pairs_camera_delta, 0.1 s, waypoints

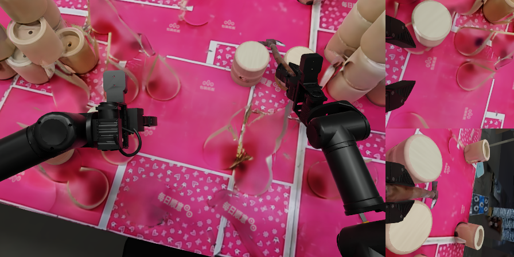R 313 -204 966, -7 -59 81, 100 -8 2, 25. L -159 -17 823, -2 1 100, 100 -4 2, 62. Camera 1021, 0 -31 -95

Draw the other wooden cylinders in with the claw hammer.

R: position x=-6 y=+11 z=+29 rotation rx=-0.8 ry=+0.0 rz=+0.9 grip=-25 | L: position x=+0 y=+0 z=+0 rotation rx=-0.3 ry=+0.1 rz=-0.5 grip=-1
